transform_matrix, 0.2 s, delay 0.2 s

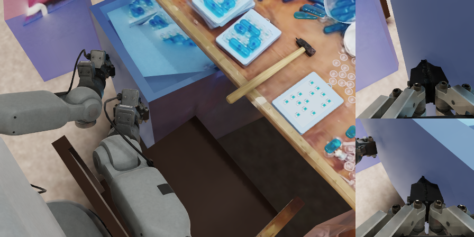R 378 263 -198, 53 57 -63, 73 -68 -1, 0. L 404 495 -302, 55 63 -55, 76 -65 1, 0. Camera 171 -198 777, 24 32 -92, 80 -60 0
right matrix: 0.433 0.731 0.527 0.378 0.458 -0.682 0.570 0.263 0.777 -0.005 -0.630 -0.198; gripper: 0.000
left matrix: 0.353 0.759 0.548 0.404 0.421 -0.652 0.631 0.495 0.836 0.008 -0.549 -0.302; gripper: 0.000

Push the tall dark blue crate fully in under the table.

right matrix: 0.435 0.753 0.493 0.352 0.471 -0.657 0.588 0.267 0.767 -0.024 -0.641 -0.201
left matrix: 0.353 0.759 0.548 0.406 0.421 -0.651 0.631 0.493 0.835 0.008 -0.549 -0.300
